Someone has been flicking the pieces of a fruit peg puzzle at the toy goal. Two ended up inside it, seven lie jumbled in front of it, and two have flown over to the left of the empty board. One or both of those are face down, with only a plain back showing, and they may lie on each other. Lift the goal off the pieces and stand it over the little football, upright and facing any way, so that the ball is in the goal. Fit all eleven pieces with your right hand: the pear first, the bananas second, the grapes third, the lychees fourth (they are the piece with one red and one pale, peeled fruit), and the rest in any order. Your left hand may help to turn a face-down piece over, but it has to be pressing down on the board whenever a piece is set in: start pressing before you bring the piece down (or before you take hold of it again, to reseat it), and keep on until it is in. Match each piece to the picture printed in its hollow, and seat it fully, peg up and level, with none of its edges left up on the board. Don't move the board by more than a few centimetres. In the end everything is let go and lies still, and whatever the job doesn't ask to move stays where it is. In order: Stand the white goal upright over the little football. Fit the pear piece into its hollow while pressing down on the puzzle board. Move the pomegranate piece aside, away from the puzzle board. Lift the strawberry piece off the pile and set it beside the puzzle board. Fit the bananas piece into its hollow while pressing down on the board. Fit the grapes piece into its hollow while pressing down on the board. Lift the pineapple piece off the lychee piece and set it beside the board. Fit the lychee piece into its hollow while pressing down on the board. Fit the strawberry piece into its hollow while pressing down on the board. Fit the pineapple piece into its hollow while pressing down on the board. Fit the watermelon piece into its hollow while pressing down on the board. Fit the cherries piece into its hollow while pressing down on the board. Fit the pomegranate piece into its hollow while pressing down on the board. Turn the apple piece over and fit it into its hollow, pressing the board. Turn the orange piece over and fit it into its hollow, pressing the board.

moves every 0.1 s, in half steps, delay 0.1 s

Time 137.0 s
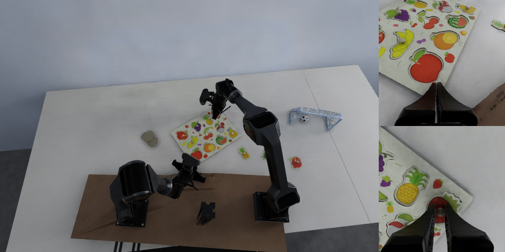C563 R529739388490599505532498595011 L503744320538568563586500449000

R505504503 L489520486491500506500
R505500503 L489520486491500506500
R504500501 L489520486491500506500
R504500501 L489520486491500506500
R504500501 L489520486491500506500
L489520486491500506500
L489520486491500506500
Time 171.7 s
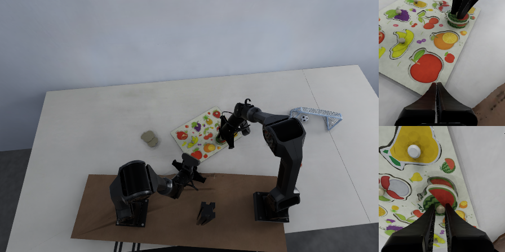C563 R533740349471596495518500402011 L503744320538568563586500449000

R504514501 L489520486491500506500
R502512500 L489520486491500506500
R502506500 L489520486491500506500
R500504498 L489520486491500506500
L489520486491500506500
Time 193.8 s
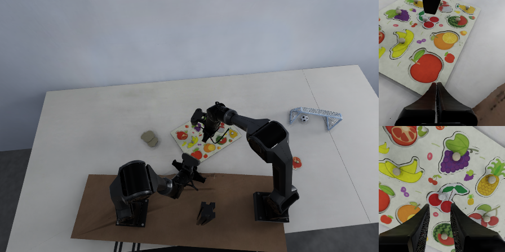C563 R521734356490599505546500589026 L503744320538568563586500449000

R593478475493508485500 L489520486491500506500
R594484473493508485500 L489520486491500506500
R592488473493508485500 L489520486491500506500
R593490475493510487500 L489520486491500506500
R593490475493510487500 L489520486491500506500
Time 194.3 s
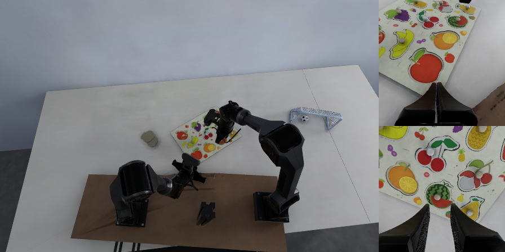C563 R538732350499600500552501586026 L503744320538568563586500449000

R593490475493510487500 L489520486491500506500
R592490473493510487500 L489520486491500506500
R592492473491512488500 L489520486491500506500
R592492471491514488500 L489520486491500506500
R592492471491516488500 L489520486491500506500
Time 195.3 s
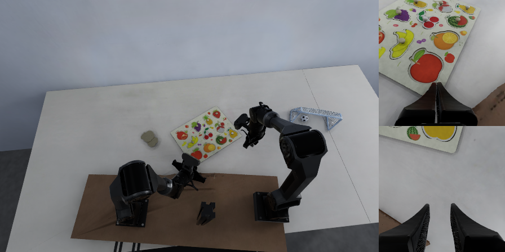C563 R574731340510599488570502571026 L503744320538568563586500449000

R591492467492522492500 L489520486491500506500
R591492467492522492500 L489520486491500506500
R591492467490524492500 L489520486491500506500
R591492467490526492500 L489520486491500506500
R591492465490526492500 L489520486491500506500
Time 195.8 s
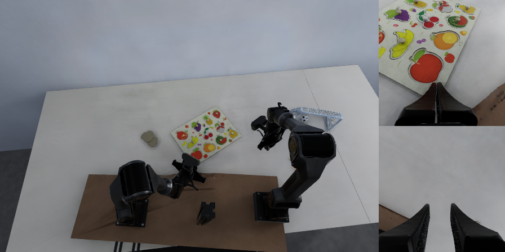C563 R591730335511598481582502557026 L503744320538568563586500449000

R588494464490526494500 L489520486491500506500
R588496464490526494500 L489520486491500506500
R588500464490528494500 L489520486491500506500
R587500466490526494500 L489520486491500506500
R563498478493518495500 L489520486491500506500
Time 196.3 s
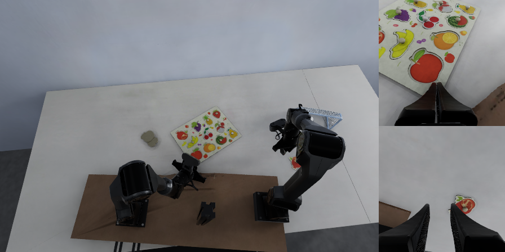C563 R610731328509596475592501538026 L503744320538568563586500449000

R555498481493514495500 L489520486491500506500
R552500484495514497500 L489520486491500506500
R554502484495514497500 L489520486491500506500
R542500486495510497500 L489520486491500506500
R532506489495508497500 L489520486491500506500
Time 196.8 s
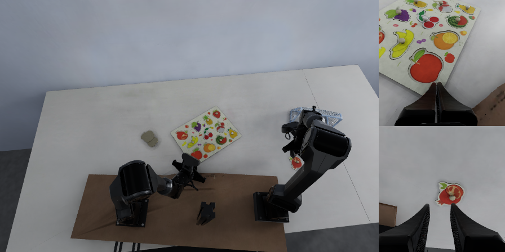C563 R618732325507596472596501529026 L503744320538568563586500449000

R525512492497504497500 L489520486491500506500
R521514493497504497500 L489520486491500506500
R520514498 L489520486491500506500
R520514498500504498500 L489520486491500506500
R518514496 L489520486491500506500
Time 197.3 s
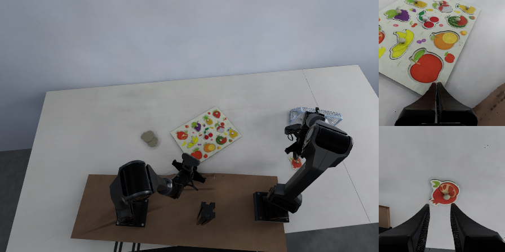C563 R620734324507595471596501528026 L503744320538568563586500449000

R518514496499504496500 L489520486491500506500
R516510498 L489520486491500506500
R514506497 L489520486491500506500
R510502498 L489520486491500506500
R508500498 L489520486491500506500
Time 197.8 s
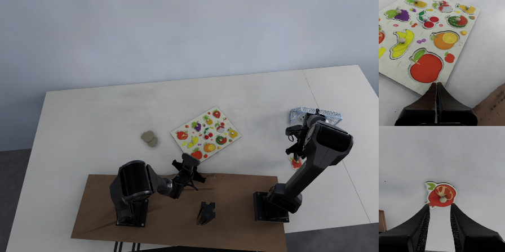C563 R622736324507595471596501527026 L503744320538568563586500449000

R507500496 L489520486491500506500
R508500498 L489520486491500506500
R506500499 L489520486491500506500
R504498499 L489520486491500506500
L489520486491500506500
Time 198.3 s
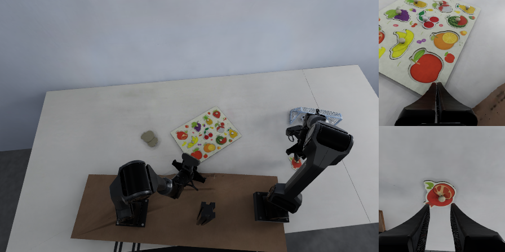C563 R622736324508595470597500526026 L503744320538568563586500449000

L489520486491500506500
L489520486491500506500
L489520486491500506500
L489520486491500506500
L489520486491500506500
R503510495 L489520486491500506500
R504520489 L489520486491500506500
R503526487 L489520486491500506500
R500528484 L489520486491500506500
R498520484 L489520486491500506500
R497518488 L489520486491500506500
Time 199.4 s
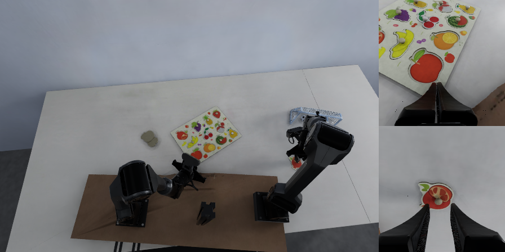C563 R624740323509595471597499526026 L503744320538568563586500449000

R496520491 L489520486491500506500
R494524493 L489520486491500506500
R494524493 L489520486491500506500
R494520493 L489520486491500506500
R494514491 L489520486491500506500
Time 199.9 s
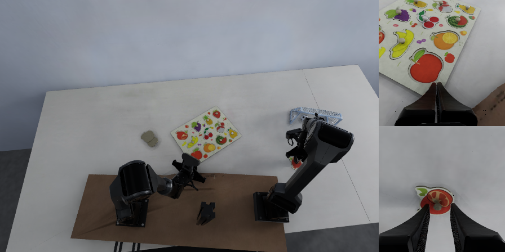C563 R624743323509595471597499526026 L503744320538568563586500449000

R494510491 L489520486491500506500
R494506491 L489520486491500506500
R494506491 L489520486491500506500
R494506491 L489520486491500506500
R494506491 L489520486491500506500
R494504493 L489520486491500506500
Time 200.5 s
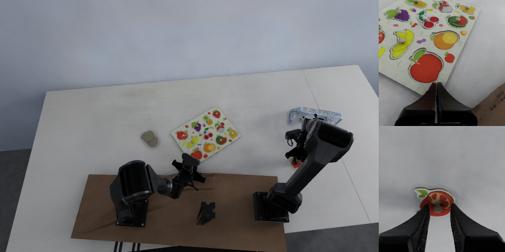C563 R624743322508595471597499526026 L503744320538568563586500449000

R497502497 L489520486491500506500
R498502498 L489520486491500506500
L489520486491500506500
L489520486491500506500
L489520486491500506500
L489520486491500506500
R498500502500500500474 L489520486491500506500
R498500500500500500474 L489520486491500506500
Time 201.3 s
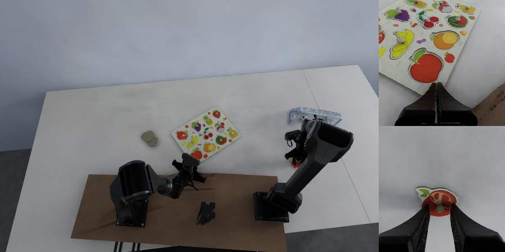C563 R624744322508595470597500526011 L503744320538568563586500449000

R500500500500500500489 L489520486491500506500
R500500500500502500490 L489520486491500506500
R500500500500500500490 L489520486491500506500
R500500500500500500490 L489520486491500506500
R496472501 L489520486491500506500
R494442501 L489520486491500506500
R475428506500506498490 L489520486491500506500
R456426512502510498490 L489520486491500506500
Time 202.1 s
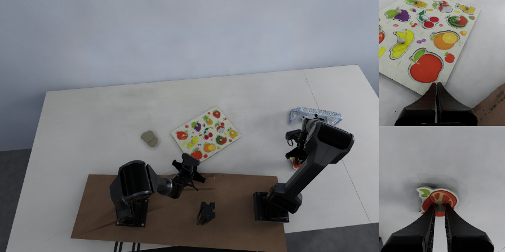C563 R623738321509595469597499526011 L503744320538568563586500449000

R437444518505514497490 L489520486491500506500
R425456521507518494490 L489520486491500506500
R417470521507518494490 L489520486491500506500
R413478515505518495490 L489520486491500506500
R412484512505520497490 L489520486491500506500
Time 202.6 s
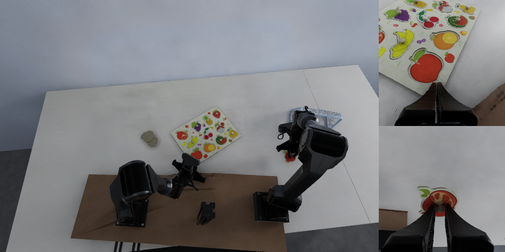C563 R608731326511596472598494517011 L503744320538568563586500449000

R412488512505520497490 L489520486491500506500
R412490512507520496490 L489520486491500506500
R413490514507518496490 L489520486491500506500
R413490514507520496490 L489520486491500506500
R413490515508520498490 L489520486491500506500
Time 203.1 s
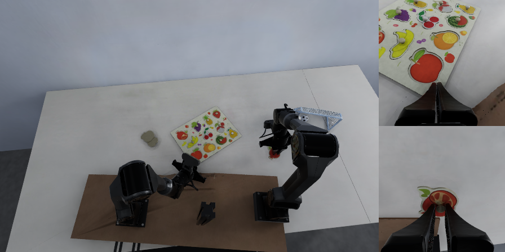C563 R590731329512596475599490506011 L503744320538568563586500449000

R412488518510522498490 L489520486491500506500
R413486522510522498490 L489520486491500506500
R413486522510524500490 L489520486491500506500
R413488522511524502490 L489520486491500506500
R412492520509526502490 L489520486491500506500
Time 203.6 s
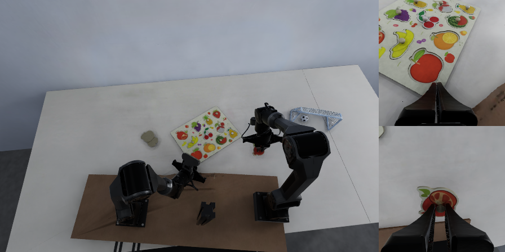C563 R573730333511598481599488492011 L503744320538568563586500449000

R412492520509528502490 L489520486491500506500
R412492520507530503490 L489520486491500506500
R410492520507530503490 L489520486491500506500
R410492518505532505490 L489520486491500506500
R412492518505532505490 L489520486491500506500
